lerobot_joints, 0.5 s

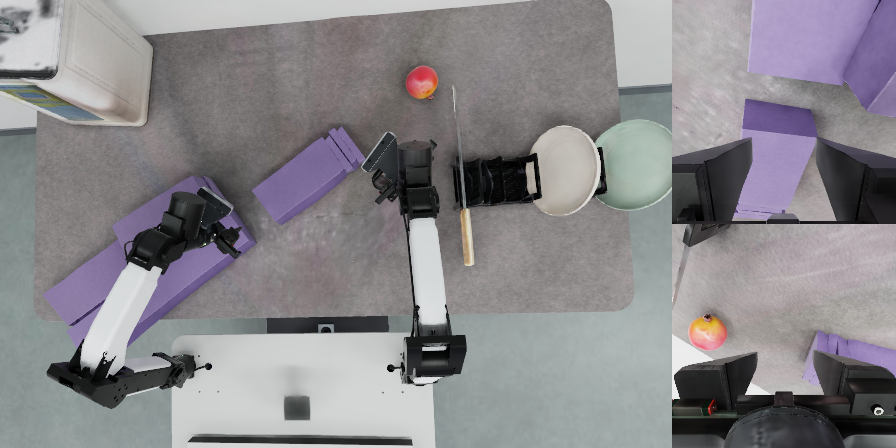R joints 2 110 91 -41 -7 -43, 479 -266 130, 50 13 -86, -65 71 -27, 59. L joints -25 101 90 -60 6 19, 357 116 147, 23 -24 -94, 71 71 -1, 44. Camera 282 -216 1059, 7 10 -99, -3 -99 -10
{"right_j1.pos": 1.6, "right_j2.pos": 110.1, "right_j3.pos": 91.1, "right_j4.pos": -41.0, "right_j5.pos": -6.8, "right_j6.pos": -42.9, "right_grip.pos": 64, "left_j1.pos": -24.6, "left_j2.pos": 101.2, "left_j3.pos": 90.2, "left_j4.pos": -60.1, "left_j5.pos": 6.1, "left_j6.pos": 19.2, "left_grip.pos": 48}

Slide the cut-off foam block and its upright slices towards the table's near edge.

{"right_j1.pos": 1.6, "right_j2.pos": 110.8, "right_j3.pos": 92.0, "right_j4.pos": -41.3, "right_j5.pos": -7.6, "right_j6.pos": -44.5, "right_grip.pos": 64, "left_j1.pos": -25.0, "left_j2.pos": 102.3, "left_j3.pos": 91.4, "left_j4.pos": -60.1, "left_j5.pos": 6.4, "left_j6.pos": 20.4, "left_grip.pos": 49}
